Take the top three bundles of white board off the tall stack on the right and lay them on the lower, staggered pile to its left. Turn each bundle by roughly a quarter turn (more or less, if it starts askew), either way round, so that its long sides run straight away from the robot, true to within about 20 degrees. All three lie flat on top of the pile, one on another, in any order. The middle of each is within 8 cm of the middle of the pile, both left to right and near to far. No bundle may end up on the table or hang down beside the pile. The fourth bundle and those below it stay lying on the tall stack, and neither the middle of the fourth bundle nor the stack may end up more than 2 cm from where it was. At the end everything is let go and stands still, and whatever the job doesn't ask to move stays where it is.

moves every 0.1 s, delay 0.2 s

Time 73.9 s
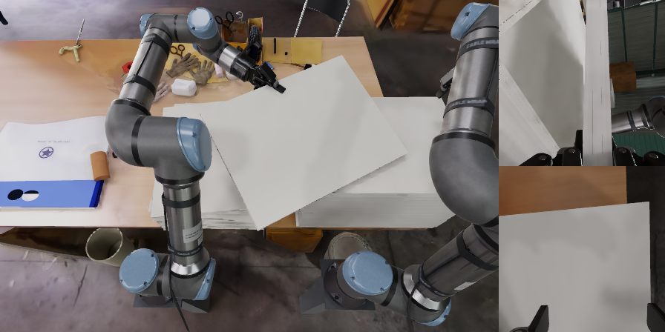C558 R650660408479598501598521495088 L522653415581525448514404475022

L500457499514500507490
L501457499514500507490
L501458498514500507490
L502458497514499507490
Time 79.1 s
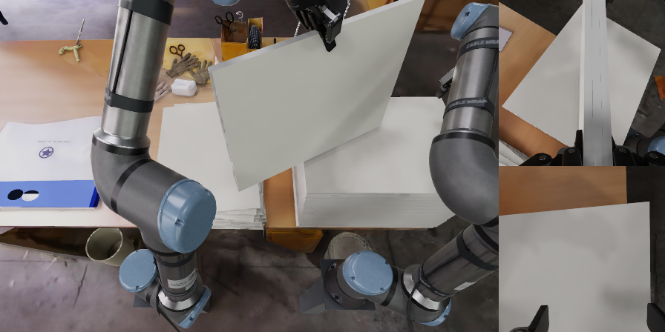C558 R650660408479598501598521495088 L539591383549587507547480414022

L497497502501497500490
L494497503501494500490
L489497504501489499490
L484496505502485499490
L480495506502482499490
L478496507502480499490
L481495506501482499490
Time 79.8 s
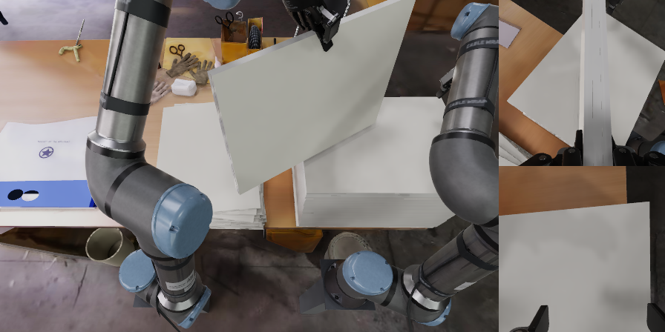C558 R650660408479598501598521495088 L537592384548587510553481418022

L480495506501482499490
L479495505501481499490
L483496505501484499490
L481496505502482499490
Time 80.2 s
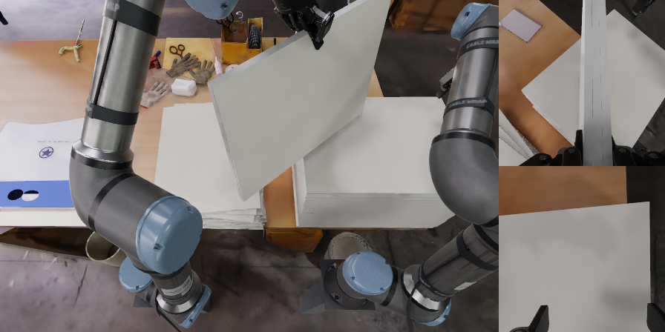C558 R650660408479598501598521495088 L532592385546587518565481427022

L480495505502481499490
L483495505502484499490
L482495505502483499490
L481495505502481499490
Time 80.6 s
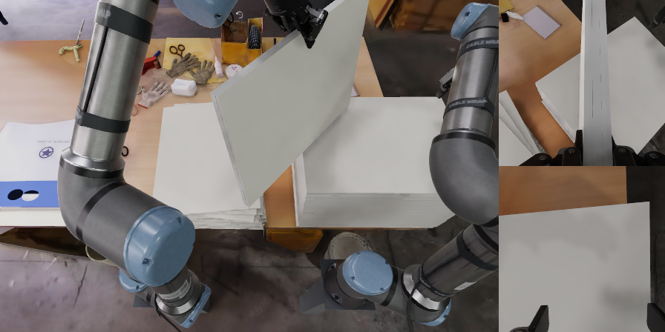C558 R650660408479598501598521495088 L527592387542587524575481437022

L483495504501484499490
L482495505501483499490
L480495505501482499490
L483495505502484499490
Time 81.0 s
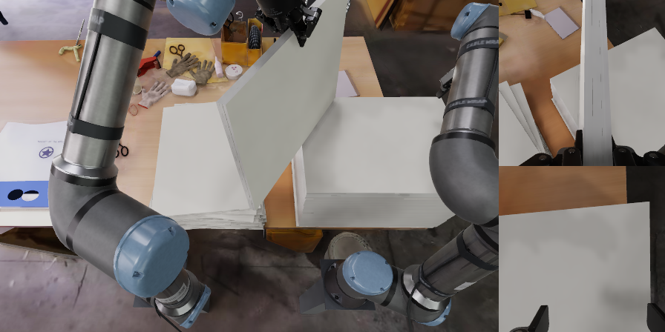C558 R650660408479598501598521495088 L523591388538587531584481449022

L481495506502483499490
L480495506502482499490
L482495506502484499490
L480495507502484499490
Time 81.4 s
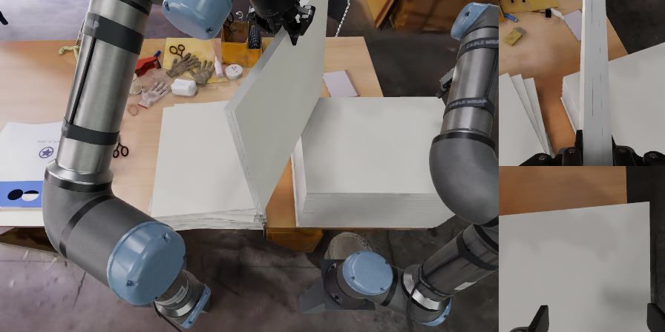C558 R650660408479598501598521495088 L518591389534587536590481461022

L480496508502484499490
L478496509502484499490
L483496508501487499490
L482498508501489499490
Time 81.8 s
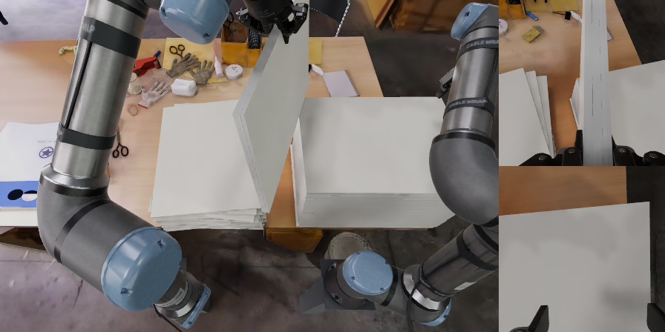C558 R650660408479598501598521495088 L514591390528587540595482473022

L483500509501490499490
L481503509502491499490
L480504511502491499490
L481504510502491499490
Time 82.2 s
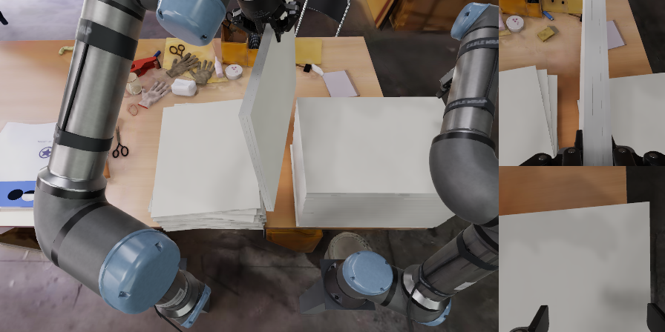C558 R650660408479598501598521495088 L510592392524587543597481483022

L482506510502493499490
L483508509502495499490
L483510509502497499490
L484512509502498499490
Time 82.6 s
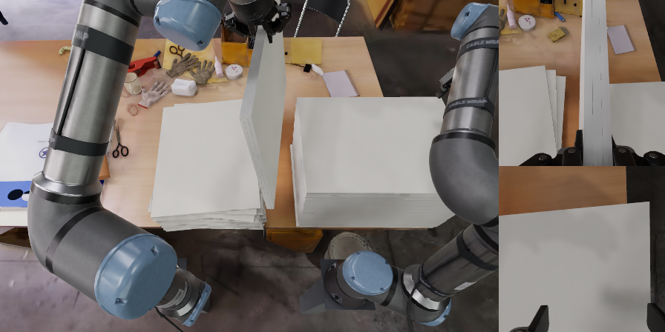C558 R650660408479598501598521495088 L505594394521587545598481489022

L484513509
L487511508
L488511507
L488512507
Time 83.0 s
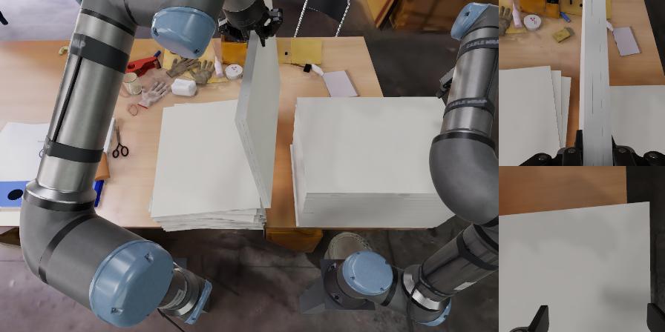C558 R650660408479598501598521495088 L501598396521587545598481491022

L488513507
L487515507
L487515507
L489513506
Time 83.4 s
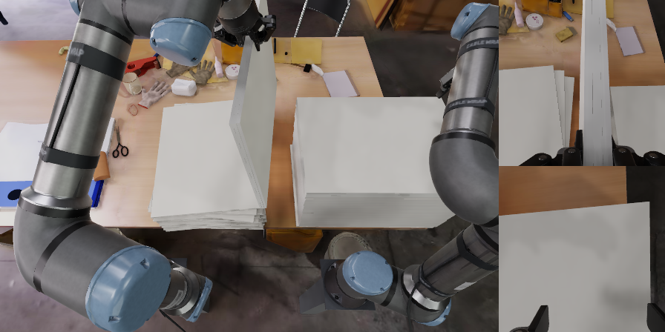C558 R650660408479598501598521495088 L498602398521587545598481491022

L489513506
L489513506
L489514507
L488515507
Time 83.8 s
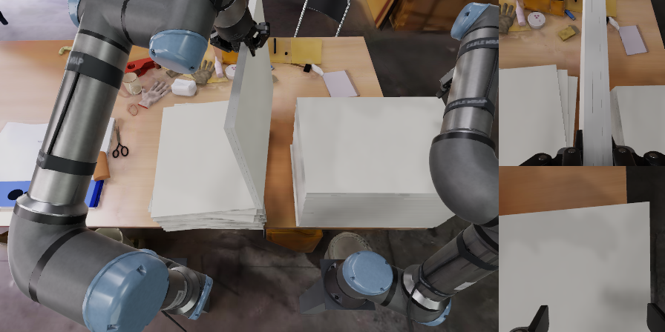C558 R650660408479598501598521495088 L496606399521587545598481491022

L488515507
L489513506
L489513506502499499490
L489513506
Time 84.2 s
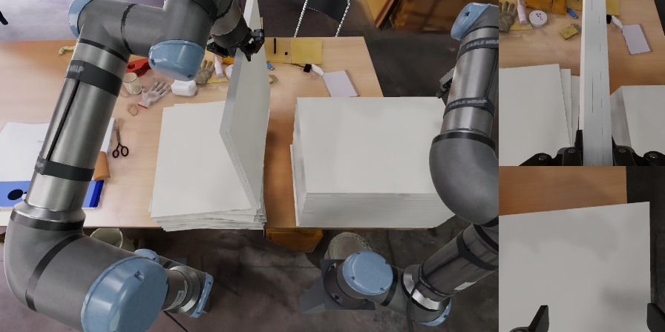C558 R650660408479598501598521495088 L493611400521587545598481491022

L488514507
L488515507
L487515507
L489513506
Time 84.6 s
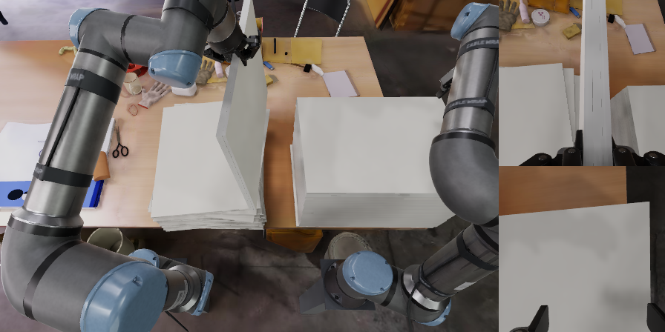C558 R650660408479598501598521495088 L490615401521587546598481492022

L489513506
L489513506
L489514507
L488515507
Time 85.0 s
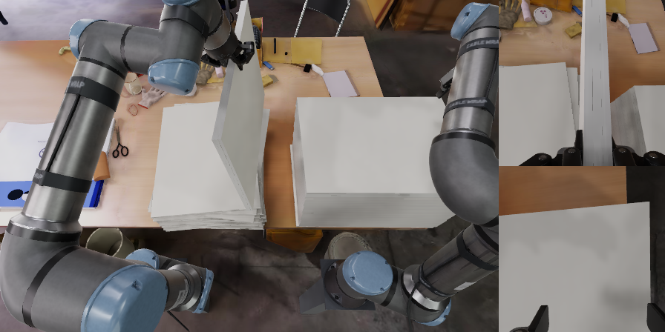C558 R650660408479598501598521495088 L487620403521587546598481492022

L488515507
L489513507
L489513507502500499490
L489513507
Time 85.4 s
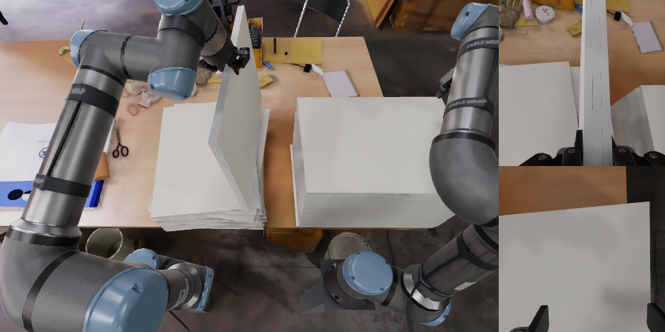C558 R650660408479598501598521495088 L485624404521587546598481492022

L488514507
L488515507
L488516507
L489513506
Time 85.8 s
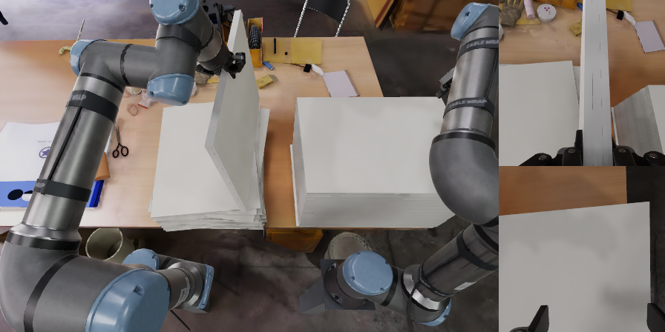C558 R650660408479598501598521495088 L482629405521586546598480492022

L487509505502500497490
L484506505502500496490
L481503504502500494490
L480501504502500494490
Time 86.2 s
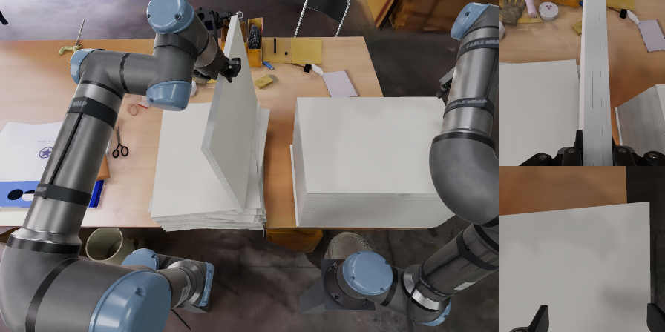C558 R650660408479598501598521495088 L479633406522586546598480492022

L479501504502500494490
L478501503501500494490
L478501503501500493490
L477502503501500493490
